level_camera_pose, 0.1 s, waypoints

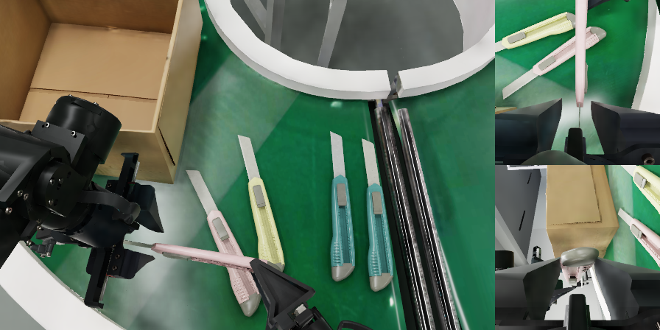R 14 584 92, -59 6 81, -1 100 -8, 36. L -118 569 123, 33 94 -5, -15 0 -99, 31. Camera 698, 0 93 37, 100 0 0
R504646273441506581499600492036 L471642281533594495485500401031

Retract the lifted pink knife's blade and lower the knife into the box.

R504646273441507581499600491021 L471643280533594494485499401010
